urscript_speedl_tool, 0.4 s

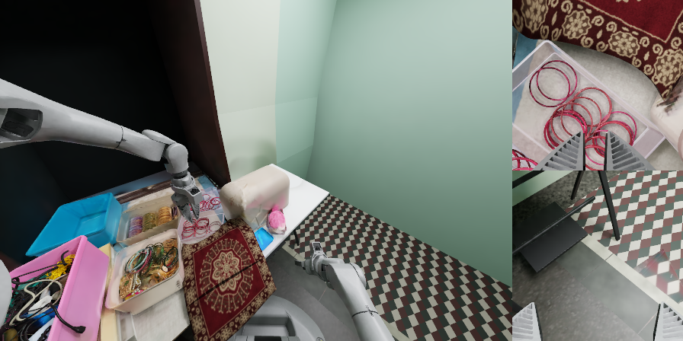R 267 851 377, 3 88 48, 100 -2 -1, 119. L -300 548 435, -3 100 -5, -59 -5 -80, 20. Base. Camera 651, -1 55 84, 100 2 0

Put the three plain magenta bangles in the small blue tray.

speedl(in_tool([0.000, 0.000, 0.000, 0.00, 0.00, 0.00]), a=5) # right
rq_move(2) # right
speedl(in_tool([-0.074, -0.050, -0.011, 0.11, -0.02, -0.07]), a=5) # left
rq_move(206) # left
set_base([0.000, 0.000, 0.000])
